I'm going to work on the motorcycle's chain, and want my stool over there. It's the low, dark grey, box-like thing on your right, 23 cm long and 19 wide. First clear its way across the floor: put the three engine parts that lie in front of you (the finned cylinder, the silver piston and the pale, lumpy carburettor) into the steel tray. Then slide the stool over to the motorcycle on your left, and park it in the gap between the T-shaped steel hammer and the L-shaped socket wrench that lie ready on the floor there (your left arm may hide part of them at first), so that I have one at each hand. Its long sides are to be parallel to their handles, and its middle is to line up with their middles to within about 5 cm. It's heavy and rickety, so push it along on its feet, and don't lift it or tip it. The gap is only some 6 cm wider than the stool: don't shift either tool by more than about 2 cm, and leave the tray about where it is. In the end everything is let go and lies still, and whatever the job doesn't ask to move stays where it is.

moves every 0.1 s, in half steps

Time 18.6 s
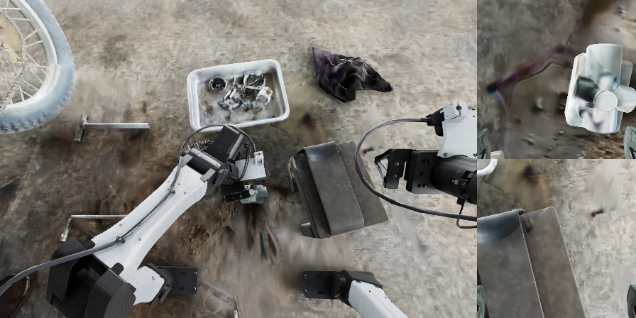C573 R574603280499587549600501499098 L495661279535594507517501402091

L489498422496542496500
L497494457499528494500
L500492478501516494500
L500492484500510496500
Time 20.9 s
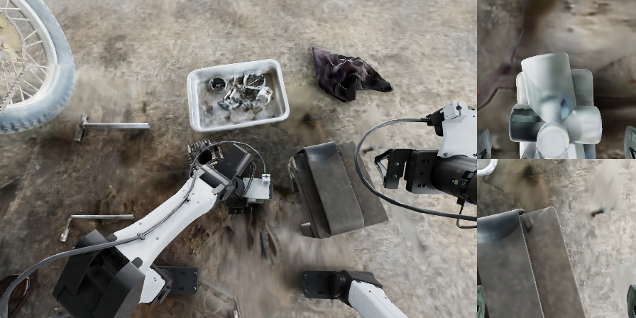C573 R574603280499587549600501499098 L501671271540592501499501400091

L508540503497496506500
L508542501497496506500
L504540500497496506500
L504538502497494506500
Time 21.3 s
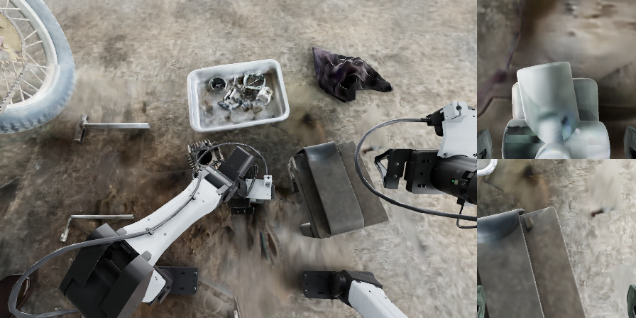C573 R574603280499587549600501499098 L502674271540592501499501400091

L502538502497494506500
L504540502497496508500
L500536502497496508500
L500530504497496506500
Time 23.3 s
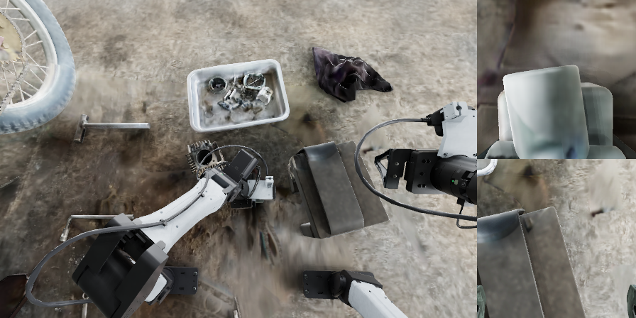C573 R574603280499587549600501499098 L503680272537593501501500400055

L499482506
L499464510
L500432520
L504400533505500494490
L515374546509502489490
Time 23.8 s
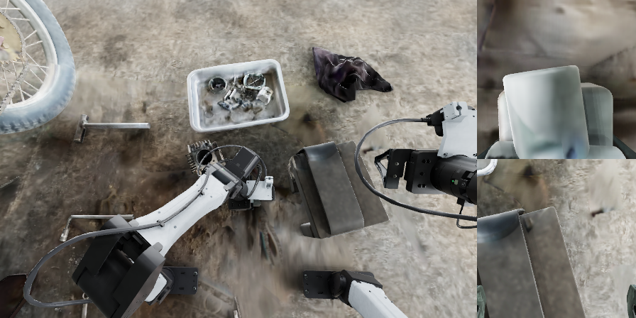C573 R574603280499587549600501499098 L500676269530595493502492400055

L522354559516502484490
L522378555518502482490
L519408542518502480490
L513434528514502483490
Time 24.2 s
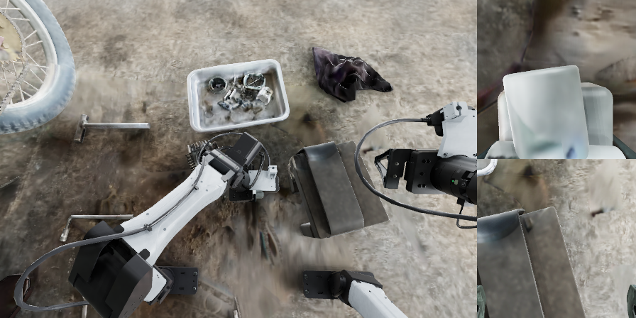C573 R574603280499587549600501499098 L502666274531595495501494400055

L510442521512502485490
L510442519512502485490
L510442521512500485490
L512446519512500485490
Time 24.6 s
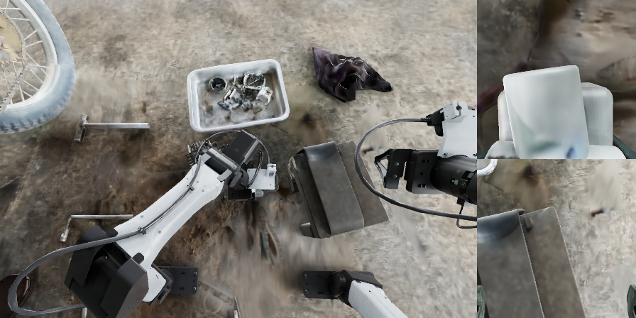C573 R574603280499587549600501499098 L501663275534594498501497400055

L513460511507502489490
L508482503503502494490
L504498498
L500504498
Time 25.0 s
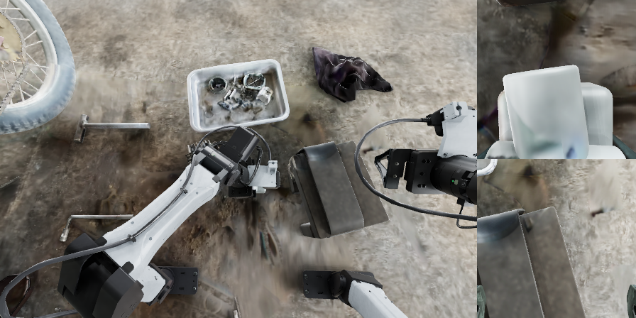C573 R574603280499587549600501499098 L503659277537593500500500400055

hold
L500504498
L498504498
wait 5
L497504512500492500490
L495502526500484500490
L493502547500470498490
L492502568502458496490
L493504582504452498490
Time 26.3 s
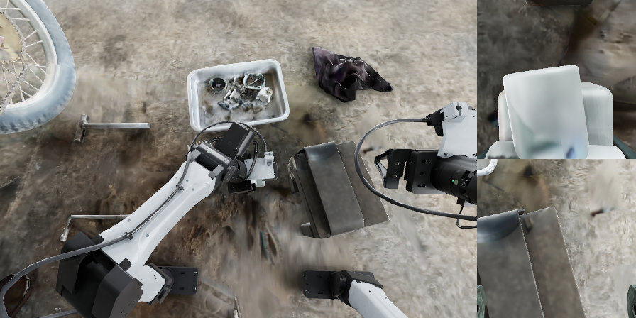C573 R574603280499587549600501499098 L502658282540592506513501401055

L493508584502448500490
L489514583500448502490
L486514585500446502490
L486512589502444500490
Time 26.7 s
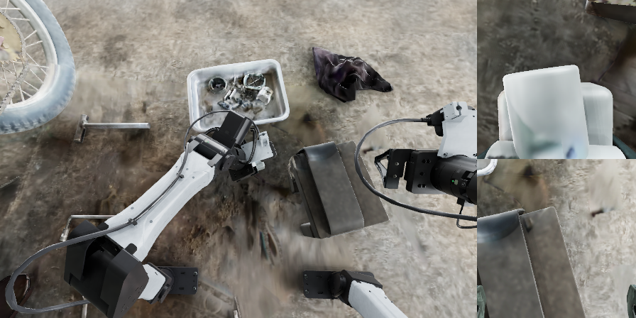C573 R574603280499587549600501499098 L502658293539591516536502407055

L486512589504444500490
L484512589504444500490
L484512589502444502490
L482512591504444502490
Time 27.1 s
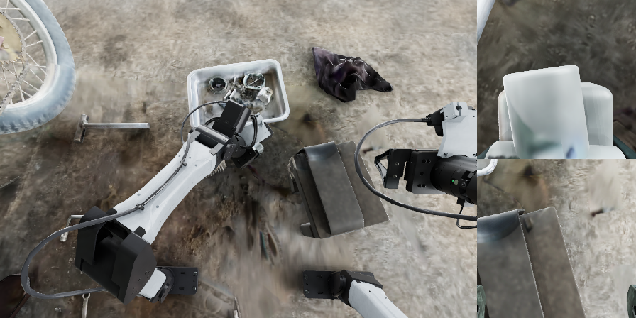C573 R574603280499587549600501499098 L501658305535590526558502418055

L482510593504442500490
L480510592504442500490
L480510592506442501490
L480510592506442503490
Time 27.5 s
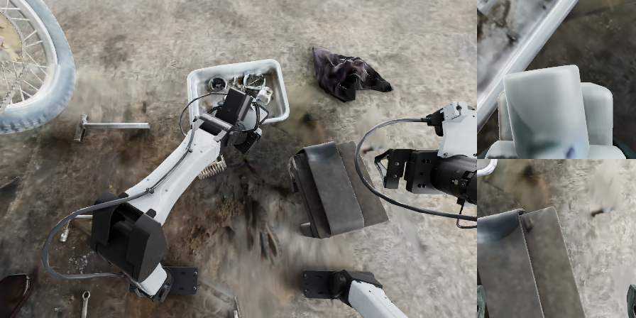C573 R574603280499587549600501499098 L500658317529589535576501435055

L478510592506442503490
L476508592506440503490
L470510589506440503490
L470512589506440503490
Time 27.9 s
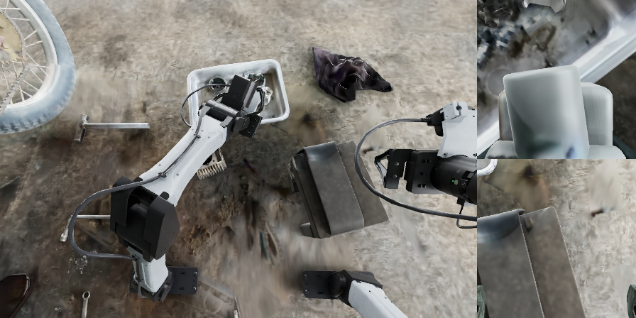C573 R574603280499587549600501499098 L500658329521588542589500455055

L468512589506440505490
L468514589508438505490
L468514589510438503490
L467522581508438505490
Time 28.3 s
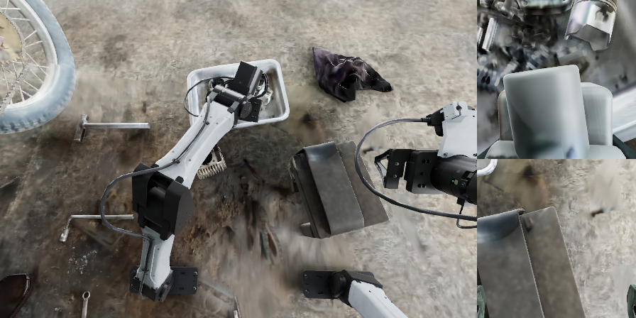C573 R574603280499587549600501499098 L499659341511588546598499479055

L465528575508440505490
L469546563503454506490
L470560553499468508490
L471572539497480508490
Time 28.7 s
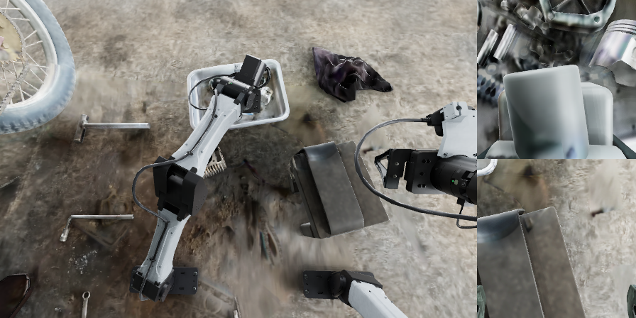C573 R574603280499587549600501499098 L498664348504589545600498496055

L472580531497486510490
L477574522497488510490
L482564520501490508490
L484556514503492506490
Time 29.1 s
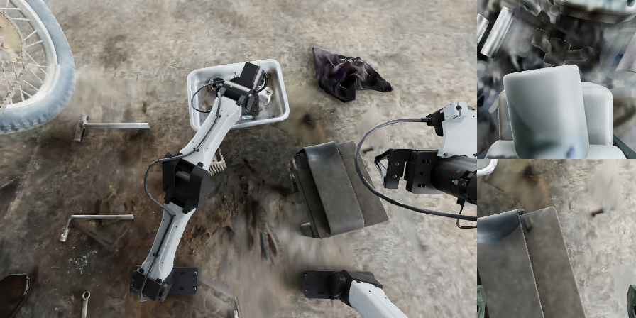C573 R574603280499587549600501499098 L497674351502590543600499498055

L483554512503492506490
L478550500497492510490
L478532502499492508490
L479524506501492508490
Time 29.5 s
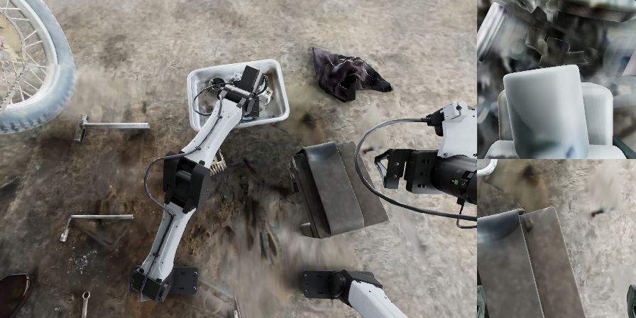C573 R574603280499587549600501499098 L497678351502590543600498498055

L479524506501492508490
L479524504501492508514
L479524504501492508512
L480522502499494508510
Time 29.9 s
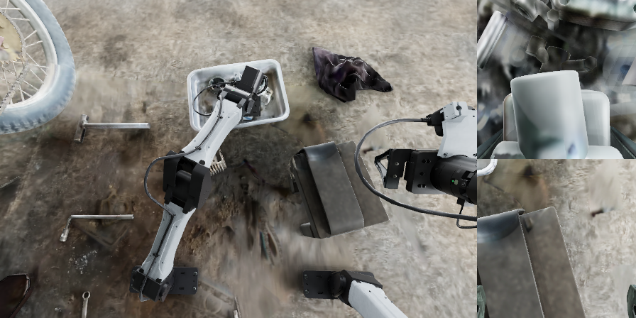C573 R574603280499587549600501499098 L497678352502589545600498500066

L481524494495496509500
L487522494495498508500
L491520493495498506500
L491502489497498506500
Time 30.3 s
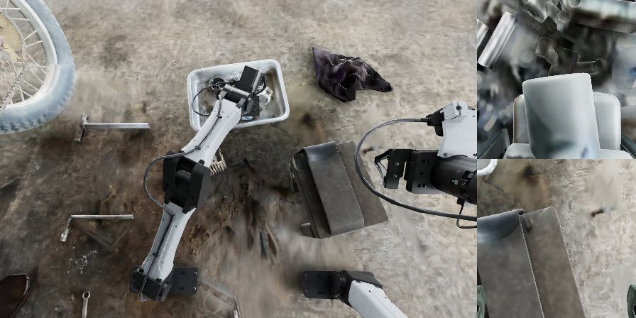C573 R574603280499587549600501499098 L496678353500589546600500501066

L492484485501498506500
L494450479506498505500
L498408480514500502500
L507380475516502500510
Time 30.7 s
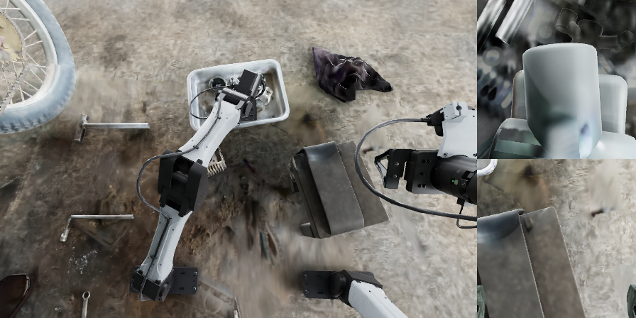C573 R574603280499587549600501499098 L492677348495590543600504503069

L513356473521502496510
L518350466519502494520
L523362452513504495516
L527406461507504495508
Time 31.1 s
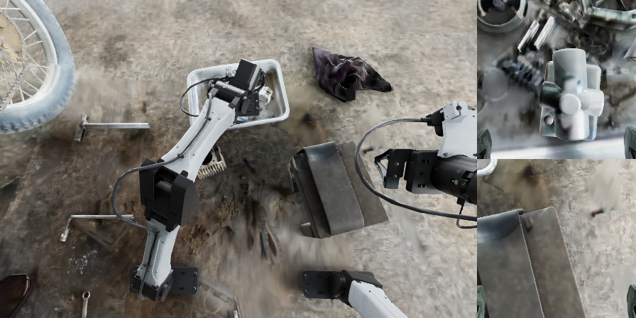C573 R574603280499587549600501499098 L491659344494587549600505504091

L527444477507506495500
L523470489505504494500
L521476490503504494500
L523468495505506494500
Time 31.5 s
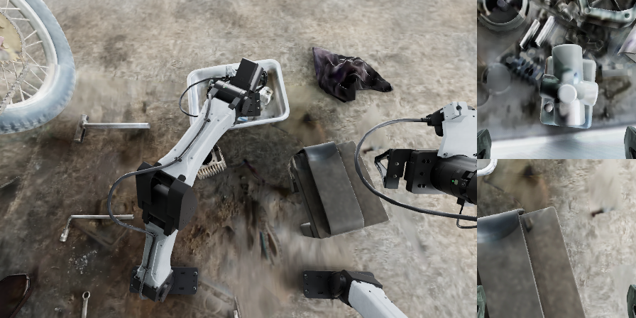C573 R574603280499587549600501499098 L491657342494587549600505505091

L525468495505506494500
L523470495505506494500
L519470496507504495500
L512472499505504494500
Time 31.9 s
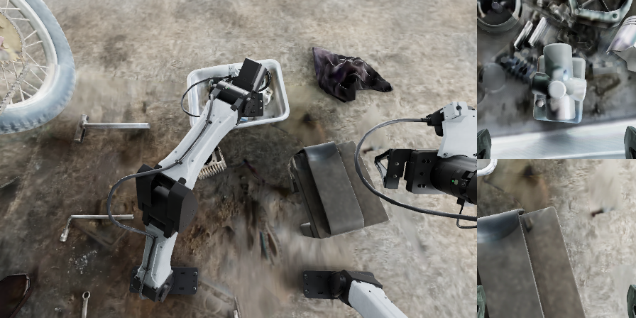C573 R574603280499587549600501499098 L493654341495586550600504503091

L506484501
L504502502
L502508502
L502506504
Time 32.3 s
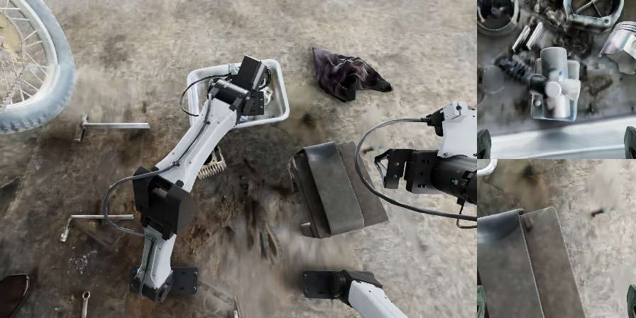C573 R574603280499587549600501499098 L494653341497586551600502502091

L500506504
L500506504
L498506504
L498506504
L498506504
L500506502
L500506502
L498504500
L493502493498506502500
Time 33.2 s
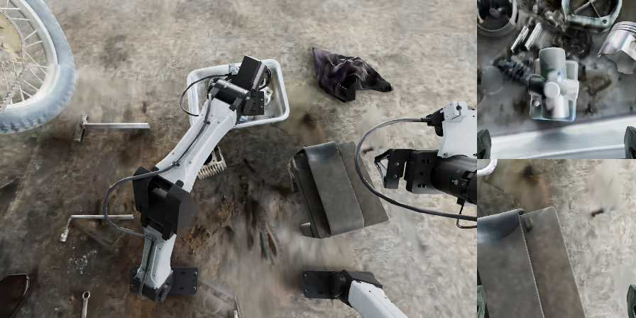C573 R574603280499587549600501499098 L494653341498586551600502501091

L484500482493514505500
L474498465489524509500
L459488449485532510500
L448470440487540509500
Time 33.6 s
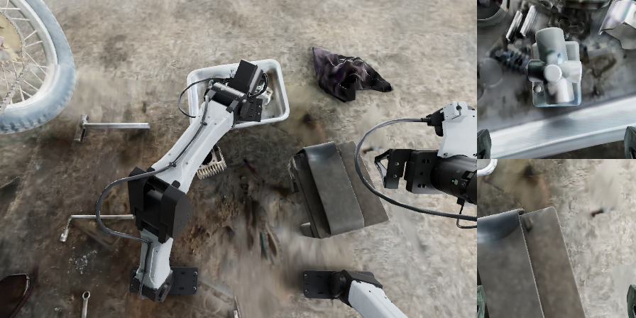C573 R574603280499587549600501499098 L492654337500589546599506489091

L442464427487548509500
L441470413485556508500
L444478403485562506500
L446486393483566504500
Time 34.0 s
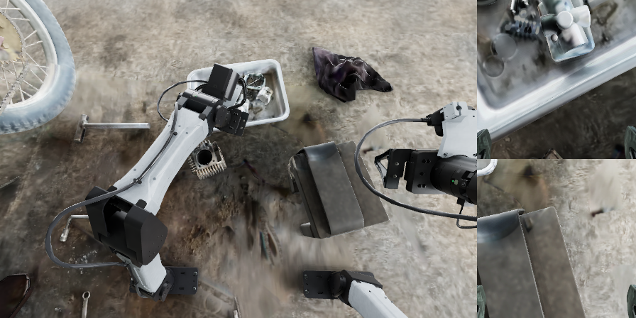C573 R574603280499587549600501499098 L482650324507592538593508464091

L448492386486568502500
L453494378488570501500
L460500373490572499500
L466504373492570495500
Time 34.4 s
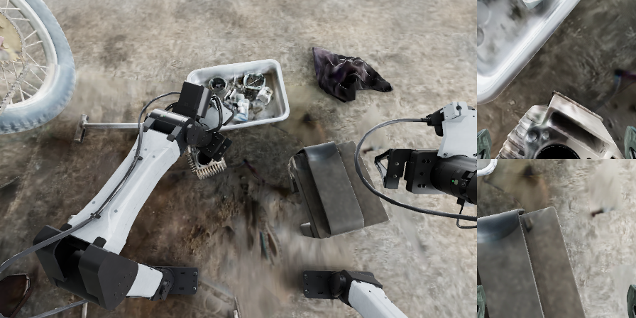C573 R574603280499587549600501499098 L474648306518594529576506435091

L470510376493568493500
L475512380495562491500
L480514389497558490500
L487516398497550488500
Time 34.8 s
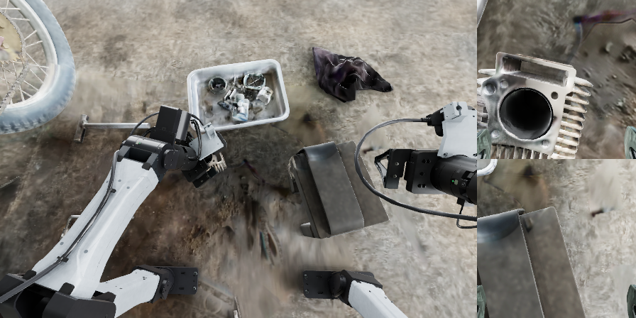C573 R574603280499587549600501499098 L469649290528594522554503416091

L492516413497542488500
L494516427497534490500
L496512445497524492500
L498510460497514494500
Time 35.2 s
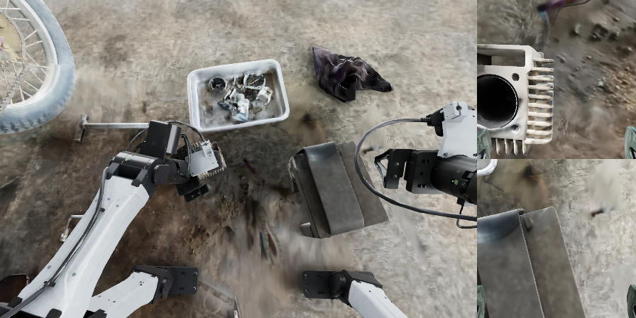C573 R574603280499587549600501499098 L467650282534592518540503408091

L499508470494508495500
L499510474492502495500
L498510478492500497500
L496510477492500497500
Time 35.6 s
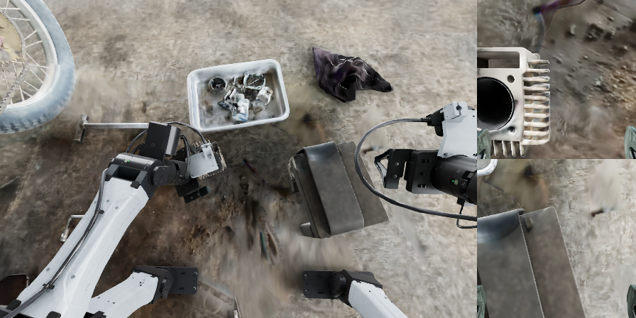C573 R574603280499587549600501499098 L468650281535592517538503407091

L496510477492500497500
L498506482494500497500
L499502490
L501500494
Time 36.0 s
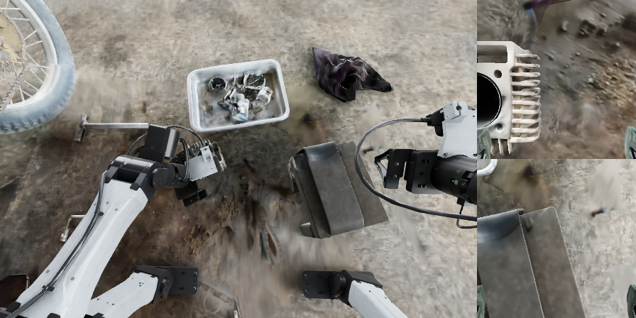C573 R574603280499587549600501499098 L467651279536592515538500407091

hold
hold
hold
hold
L502506518504500498475
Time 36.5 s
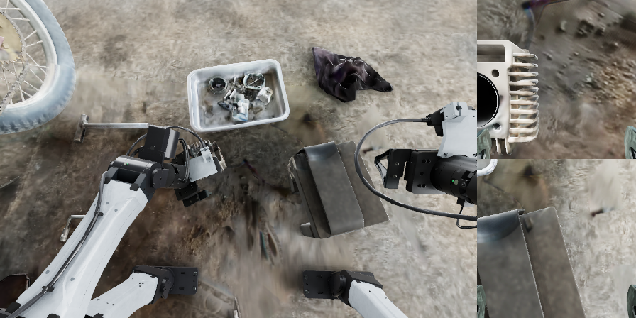C573 R574603280499587549600501499098 L467651279537592515538500407085

L506512537508500499475
L510522555510500499488
L510534557506500499500
L507532547
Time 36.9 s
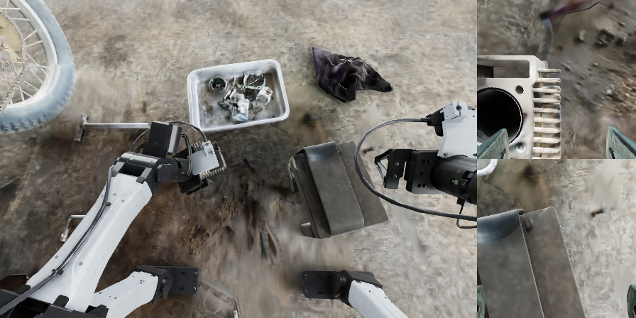C573 R574603280499587549600501499098 L469654285538591520538504408067

L506530537
L505530531498502500500
L505532527
L503528525496502502500
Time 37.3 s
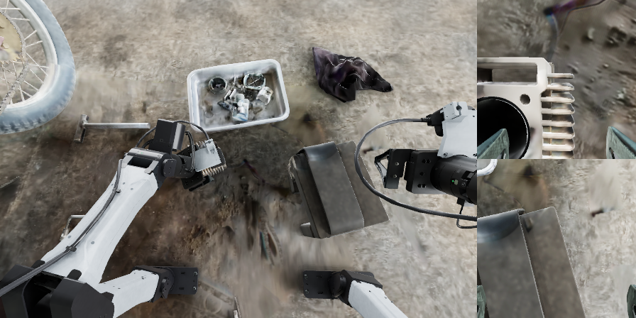C573 R574603280499587549600501499098 L469659288538591518538502407067

L505518523
L504516521
L504514521500500500500
L504518519498500502500
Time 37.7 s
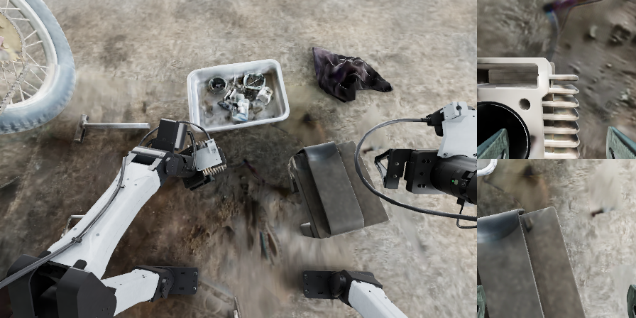C573 R574603280499587549600501499098 L469661288537591516537501407067

L502522516496500502500
L504518519
L502512516
L502512516
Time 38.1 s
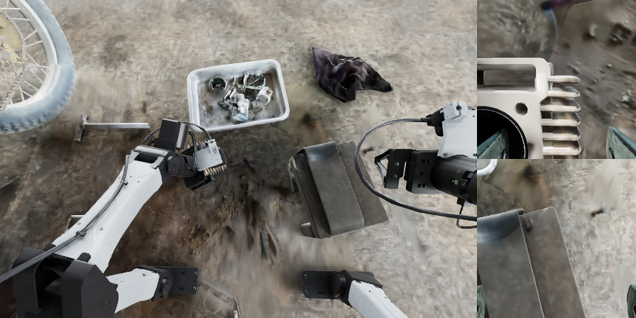C573 R574603280499587549600501499098 L469663288538591515537500407067

L500510516
L500510516
L500510516
L500510516
L498508514
L497506510
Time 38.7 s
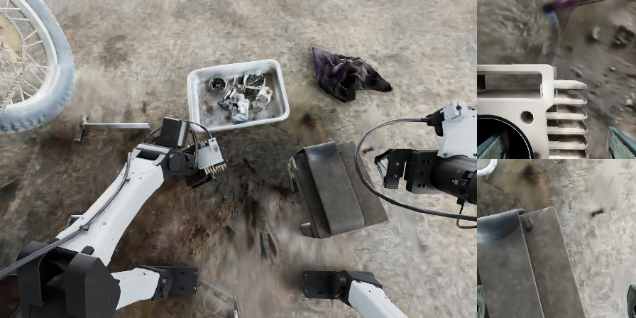C573 R574603280499587549600501499098 L470663289538591514537499407067

L497504506
L495504506
L496504504
L498504504
L496504502
L496504502
L496504500
L496502500
L496502500
hold
L496502500
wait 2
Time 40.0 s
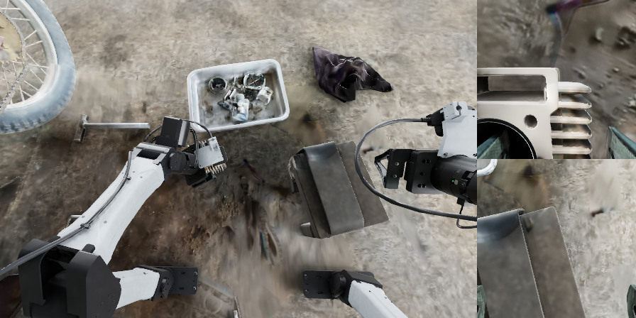C573 R574603280499587549600501499098 L470664290538591515537500407067

L506504503498498502482
L511504505498498502482
L514502500496500500460
L512498497498500498460
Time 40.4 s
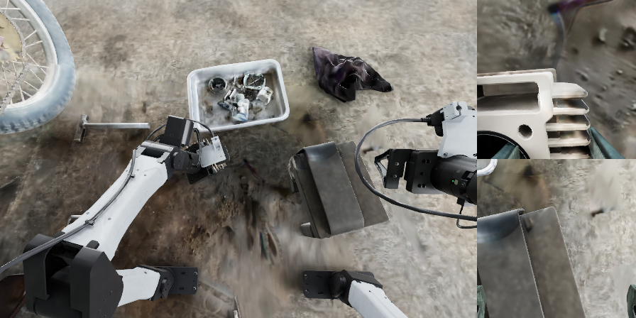C573 R574603280499587549600501499098 L471665291536592515537500407040

L504498498500500498460
L506498499500500496460
L506498499500500496460
L506478503
L505458507
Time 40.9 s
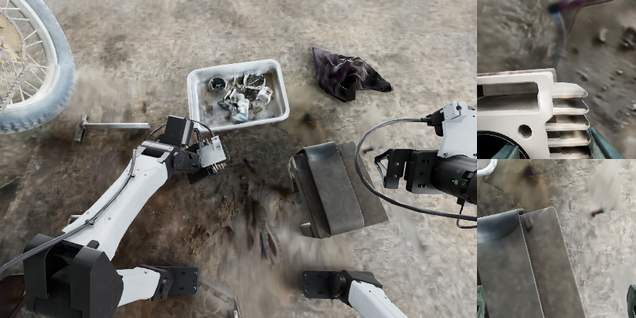C573 R574603280499587549600501499098 L470664291535593514537500407040

L506424517
L509390527505502494490
L514358538511502489490
L524364551524504483462
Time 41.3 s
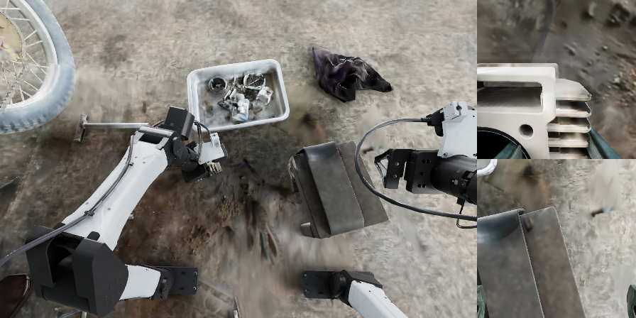C573 R574603280499587549600501499098 L467660289526596502540491409038

L533344564533504478462
L533370546529506477462
L531394530525506477490
L530416521523506476490
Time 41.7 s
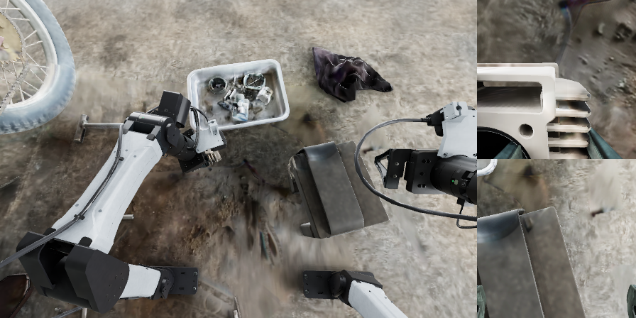C573 R574603280499587549600501499098 L467652294527596506540495409038

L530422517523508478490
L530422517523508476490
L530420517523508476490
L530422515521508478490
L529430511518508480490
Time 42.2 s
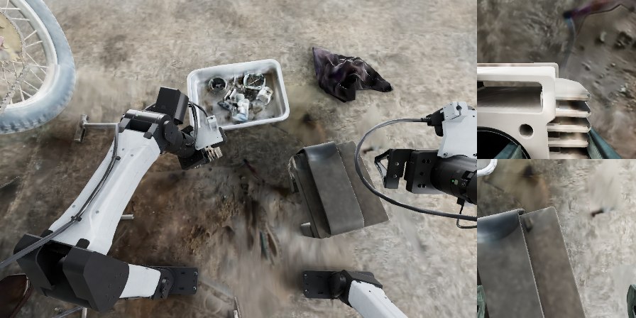C573 R574603280499587549600501499098 L468649296529595509540496408038

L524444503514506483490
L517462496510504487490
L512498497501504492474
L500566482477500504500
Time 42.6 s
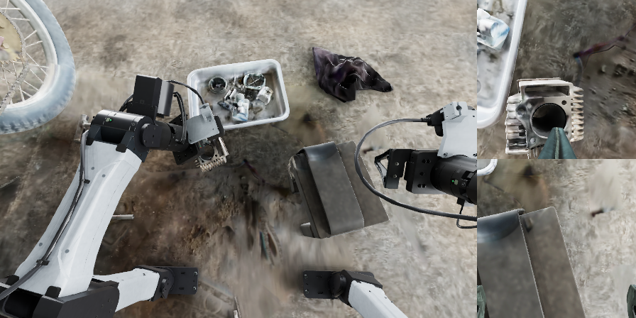C573 R574603280499587549600501499098 L472632298541588524536509407000

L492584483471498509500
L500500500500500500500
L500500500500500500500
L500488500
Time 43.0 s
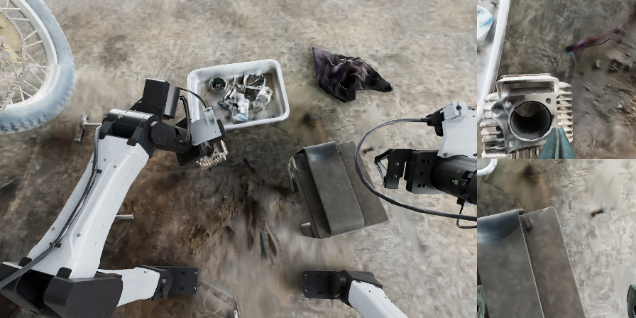C573 R574603280499587549600501499098 L472637298540590519536503407000

L500488502
L500488502
L496498496504500500514
L495508491502498502510
L490524481500498502525
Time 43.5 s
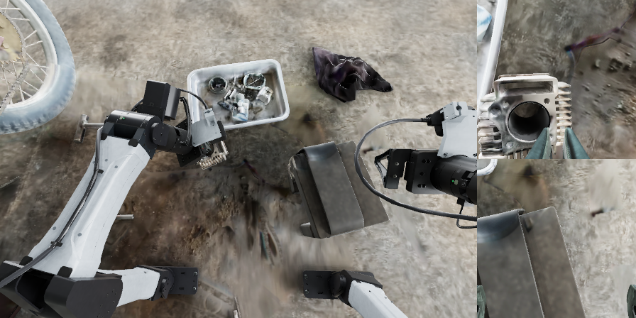C573 R574603280499587549600501499098 L472639297540590518536503407015

L487532472500498504518
L488518479500498504509
L488516481502498504519
L488516483504496504519
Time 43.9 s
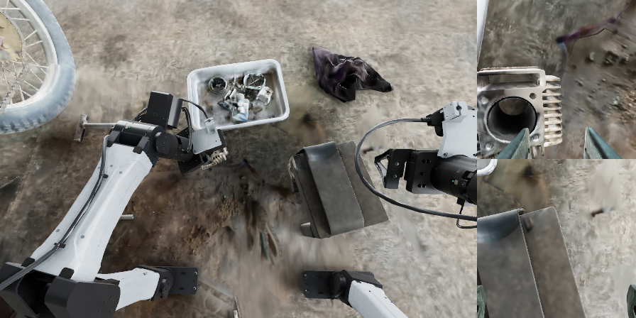C573 R574603280499587549600501499098 L471644294540590516536501407038

L486522480502496504509
L487510487
L487508490502496504520
L487506492504496504520
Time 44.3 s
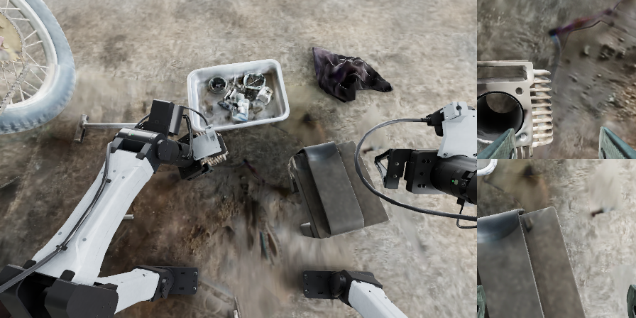C573 R574603280499587549600501499098 L471648291539591515536499407062

L487508492504496504509
L485508490504496504500
L485508492503496506500
L485508492503496506500
